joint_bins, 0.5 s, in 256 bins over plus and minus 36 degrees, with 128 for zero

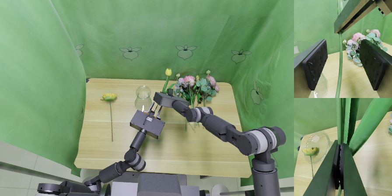R joints 28 102 109 73 7 -2 14, 554 -29 221, 64 37 -68, 6 -90 -44, 0. L joints -87 -109 157 -98 67 51 -49, 487 -6 207, 91 -39 -14, -39 -92 0, 39. Camera 39 35 1246, 43 1 -90, 5 -100 1

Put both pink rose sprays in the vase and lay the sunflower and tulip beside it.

128 128 128 128 128 128 129 0 120 131 108 157 131 101 108 115
